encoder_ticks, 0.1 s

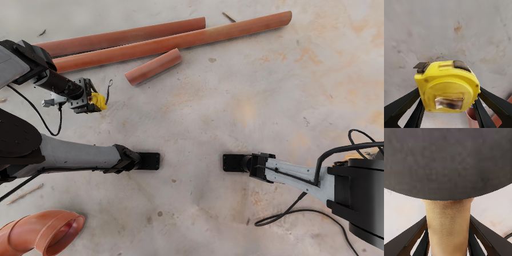R joints -99 86 50 -34 -15 -33, -11 -552 76, 19 -37 -91, -90 -44 -1, 53. L joints 36 98 63 -56 0 -72, 236 399 62, 0 -1 -100, 95 30 -1, 74. Camera 56 -5 549, 16 1 -99, 2 -100 -1
918,3032,2621,1666,1883,1677,53,2459,3160,2770,1409,2053,1234,74

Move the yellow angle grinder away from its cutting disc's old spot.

846,3030,2614,1658,1889,1670,13,2545,3108,2692,1424,2044,1388,34
